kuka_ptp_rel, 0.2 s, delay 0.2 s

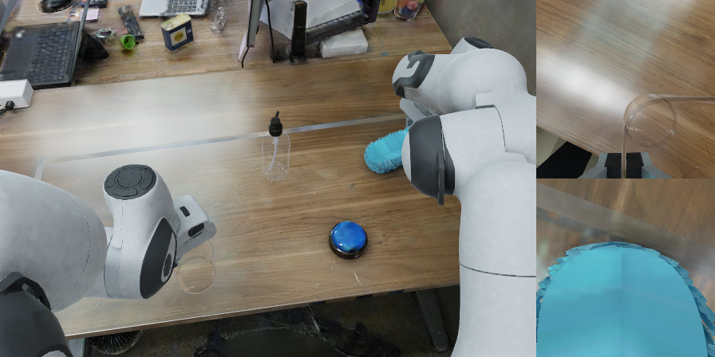R joints -5 54 -19 -83 30 124 80, 655 -465 37, -6 18 -98, -95 -31 0, 77. L joints 7 -2 -22 -161 -3 159 6, 369 160 120, 2 0 -100, 45 -89 1, 3. Camera 5 27 880, 57 -9 -82, -15 -99 0

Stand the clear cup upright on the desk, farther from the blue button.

R: GRIP(77.6)
L: PTP_REL {A1 0.01, A2 0.06, A3 -0.05, A4 0.05, A5 0.04, A6 0.01, A7 -0.10}
L: GRIP(0.0)
